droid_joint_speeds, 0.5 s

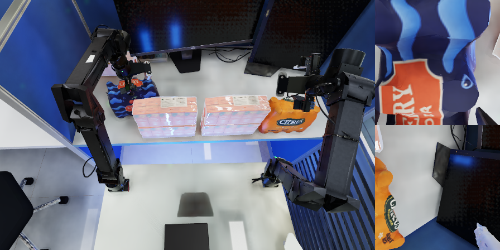R joints -21 54 78 -68 -16 -105, 251 -344 309, 70 0 -71, 71 -1 70, 87. L joints -7 105 103 -79 2 71, 370 253 163, 8 -5 -100, -98 -20 -7, 84. Camera -181 38 828, 47 -2 -88, -3 -100 1

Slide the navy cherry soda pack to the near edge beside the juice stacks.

[0.00, 0.00, 0.00, 0.00, 0.00, 0.00, 0.00, 0.09, -0.03, -0.05, -0.06, -0.14, 0.04, 0.09]
